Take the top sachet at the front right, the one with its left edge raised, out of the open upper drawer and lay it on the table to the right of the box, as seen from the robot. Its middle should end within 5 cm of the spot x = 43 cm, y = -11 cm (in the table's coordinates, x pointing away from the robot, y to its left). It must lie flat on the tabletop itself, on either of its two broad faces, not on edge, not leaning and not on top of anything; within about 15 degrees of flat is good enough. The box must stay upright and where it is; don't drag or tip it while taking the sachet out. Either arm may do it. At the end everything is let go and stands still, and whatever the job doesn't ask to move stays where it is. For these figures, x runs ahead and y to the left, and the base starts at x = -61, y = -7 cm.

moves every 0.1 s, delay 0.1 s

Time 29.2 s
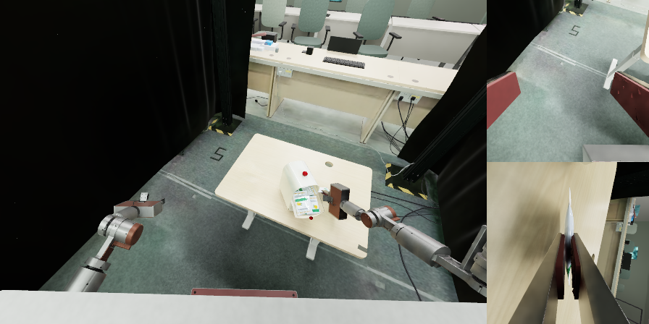C547 R610720406482556581499418557004e649632280 L399697377501570572600499499084e390655241 E500547

R500507503e503514499 L500492499e498515504
R501504502 L500492499
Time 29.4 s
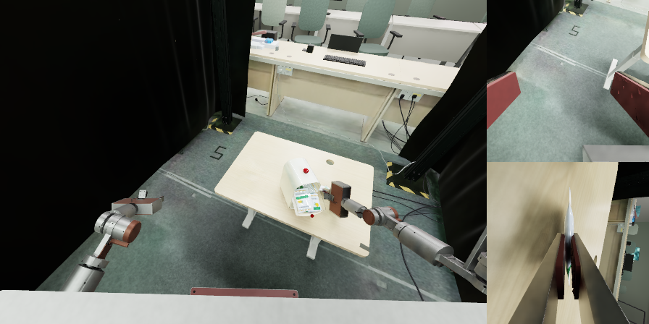C547 R610718407481556580499418557004e650631280 L399693377501570572600499499084e390655242 E500547

L500490499
L500491499
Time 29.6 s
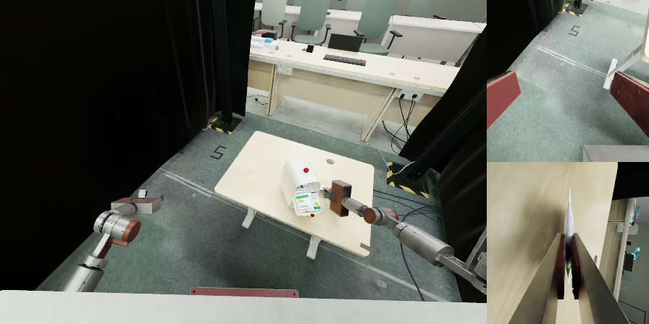C547 R610717407480556580500418557004e650632280 L399692377501570572600499499084e389655242 E500547

L500494500
L501496500
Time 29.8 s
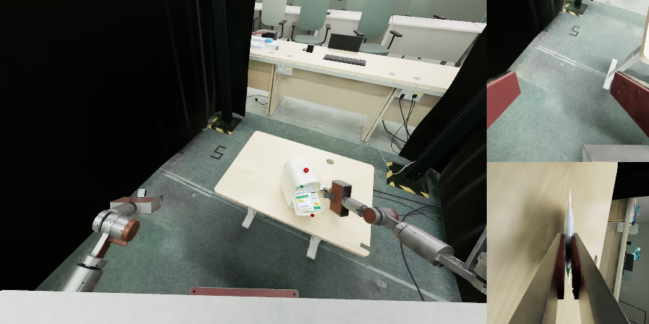C547 R610717407480556580500418557004e650632280 L399691377501570572600499499084e389655242 E500547

L500498500
hold
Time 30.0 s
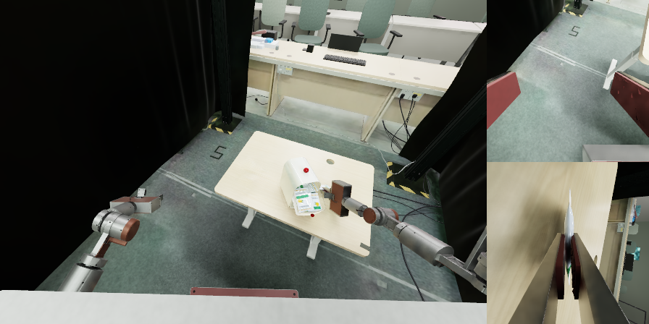C547 R610717407480556580500418557004e650632280 L399690377501570572600499499084e389655243 E500547

hold
R500501500500500500532
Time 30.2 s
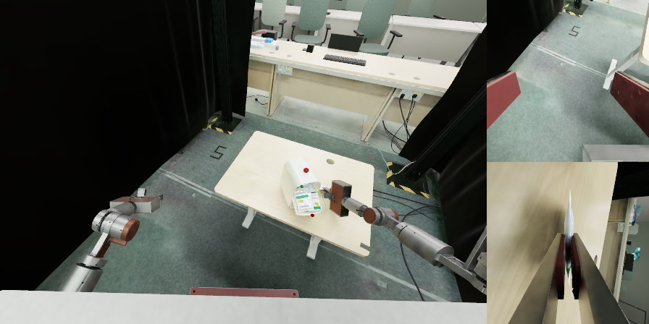C547 R610717407480556580500418557004e650632280 L399690377501570572600499499084e389655243 E500547

R500500500500500500532
R500500499500500500517
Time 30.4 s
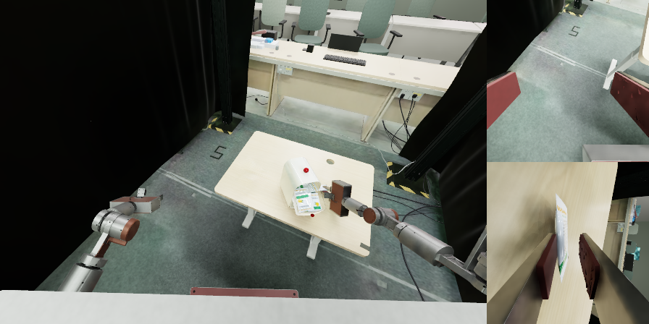C547 R610717407481556580500418557027e650632280 L399690377501570572600499499084e389655243 E500547

R501501498
R502500495
